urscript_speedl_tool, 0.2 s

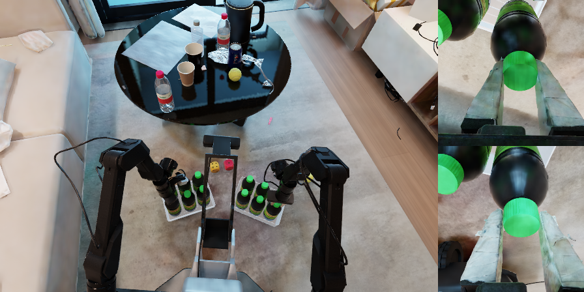R 278 1091 371, -1 100 -8, 99 0 -14, 30. L -205 1103 399, 3 100 0, 63 -2 -78, 30. Camera 1309, 2 85 53, 100 -2 0

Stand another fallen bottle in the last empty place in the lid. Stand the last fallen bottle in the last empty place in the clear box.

speedl(in_tool([0.000, -0.001, 0.084, 0.00, 0.00, 0.00]), a=5) # right
rq_move(207) # right
speedl(in_tool([-0.009, -0.004, 0.054, 0.01, -0.02, 0.00]), a=5) # left
rq_move(207) # left
